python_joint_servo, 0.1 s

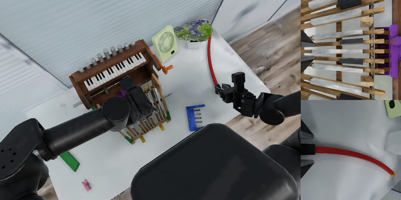R joints -70 -89 150 -114 -84 -38 -35, 251 -466 31, 67 -19 -72, -24 -97 3, 36. L joints -78 21 -105 -109 161 -1 76, 317 -25 127, -1 1 -100, -1 -100 0, 15. Camera 163 28 848, 26 -16 -95, -52 -85 0
right.servo_j([-1.218, -1.547, 2.621, -1.990, -1.466, -0.657, -0.605])
right.gripper.move(0.036)
left.servo_j([-1.361, 0.371, -1.840, -1.897, 2.817, -0.012, 1.333])
left.gripper.move(0.015)

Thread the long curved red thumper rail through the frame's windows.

right.servo_j([-1.209, -1.523, 2.625, -1.974, -1.481, -0.672, -0.601])
right.gripper.move(0.037)
left.servo_j([-1.388, 0.374, -1.844, -1.916, 2.843, -0.026, 1.331])
left.gripper.move(0.014)
